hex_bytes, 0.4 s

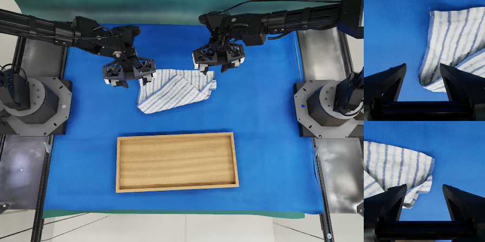R 112 727 395, -2 100 0, 99 2 17, 51. L -144 733 348, 0 100 0, 99 0 15, 47. Camera 790, 1 96 29, 100 -1 0

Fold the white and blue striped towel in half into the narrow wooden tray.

8008398648008008003ED80B8088637E47FC7EC4AE
